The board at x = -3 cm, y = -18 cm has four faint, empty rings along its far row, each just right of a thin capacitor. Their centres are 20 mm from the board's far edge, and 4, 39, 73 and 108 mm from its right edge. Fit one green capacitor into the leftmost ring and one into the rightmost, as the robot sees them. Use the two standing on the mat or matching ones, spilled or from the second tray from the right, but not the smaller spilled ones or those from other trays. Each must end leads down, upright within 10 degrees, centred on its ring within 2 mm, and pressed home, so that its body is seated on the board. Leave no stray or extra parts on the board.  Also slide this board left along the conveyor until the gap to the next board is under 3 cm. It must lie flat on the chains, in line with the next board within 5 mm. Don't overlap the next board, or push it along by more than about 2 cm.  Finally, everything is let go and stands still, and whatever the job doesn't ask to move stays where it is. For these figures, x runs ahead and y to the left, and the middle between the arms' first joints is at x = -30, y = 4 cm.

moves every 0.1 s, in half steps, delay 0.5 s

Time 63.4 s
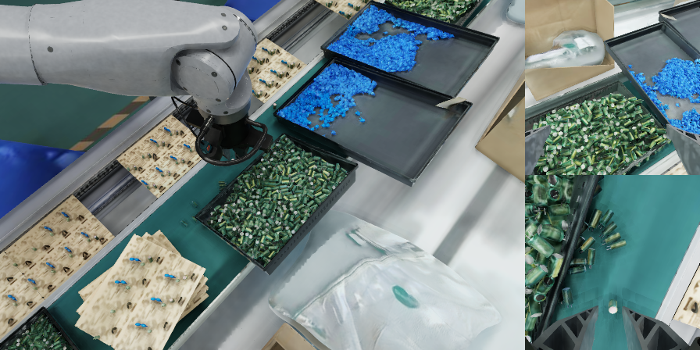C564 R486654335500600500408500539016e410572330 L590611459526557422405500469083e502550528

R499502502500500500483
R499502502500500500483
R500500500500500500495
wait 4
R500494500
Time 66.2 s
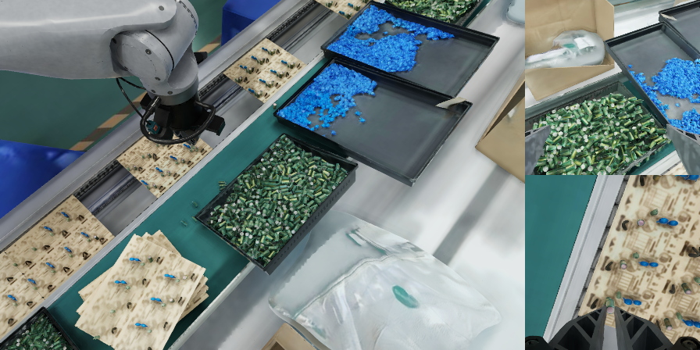C564 R467653343500600500408500539005e393567329 L590611459526557422405500469083e502550528

R499510502
R500512500
R500512500
R499510502
R501510503
R499510502
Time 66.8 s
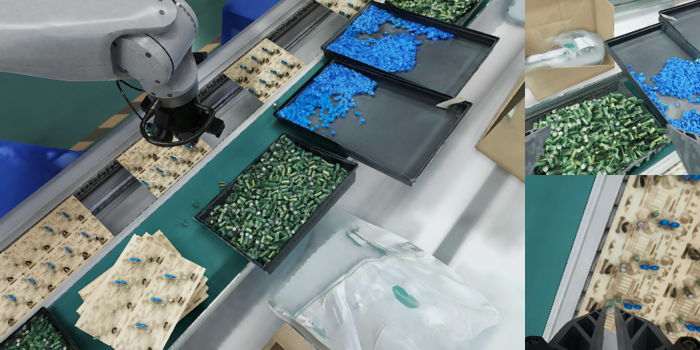C564 R467654342500600500408500539005e393568329 L590611459526557422405500469083e502550528

R499508502
hold
hold
hold
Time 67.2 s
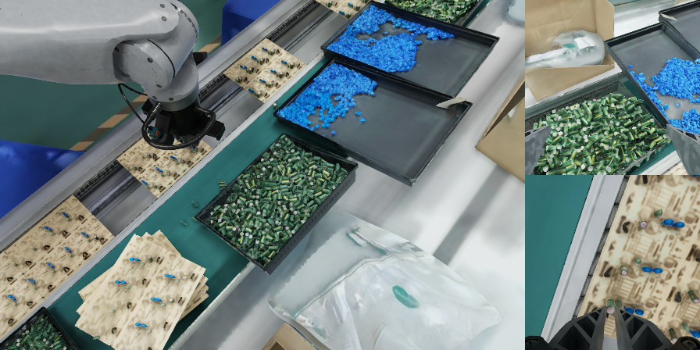C564 R467656342500600500408500539005e393568329 L590611459526557422405500469083e502550528

hold
R500502500501500498514
R501502498
R501494498
R496490502501500503492
R510478507500492500491
R524468511498484499495
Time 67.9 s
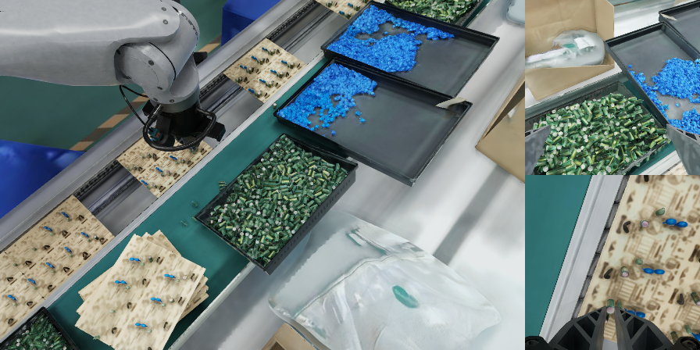C564 R467657342500600500408500539006e394569330 L590611459526557422405500469083e502550528

R553468529498468499505
R576470544501458498506
R599476557501450498500
R608482561499446497500
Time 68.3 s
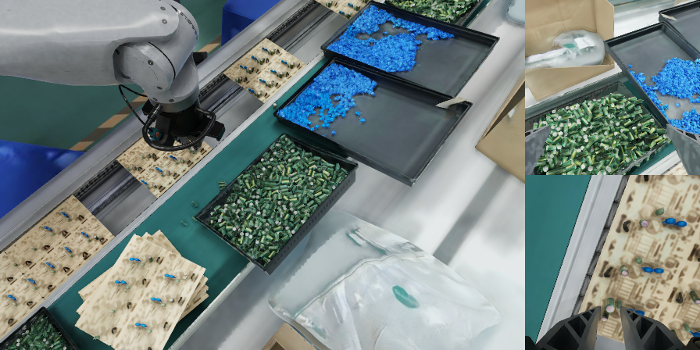C564 R467656343500600501408499538011e394569330 L590611459526557422405500469083e502550528

R613490569499444497500e623492511
R609496567499446497500e625484519
R590498549499456497500
R570502540499468497500
